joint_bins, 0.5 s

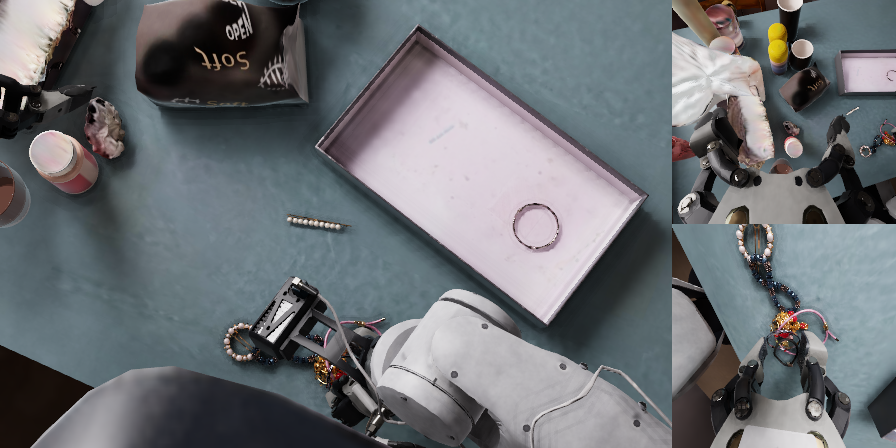R joints -32 -56 -4 -109 -29 1 67, 206 -14 23, -16 28 -95, 96 -19 -21, 44. L joints 110 -80 -122 -134 50 -29 -60, 352 343 218, 79 -22 -57, -26 -97 2, 120. Camera 197 -3 1033, 14 6 -99, 40 -92 0

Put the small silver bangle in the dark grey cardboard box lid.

137 109 137 134 139 135 143 64 128 128 128 128 128 128 128 255
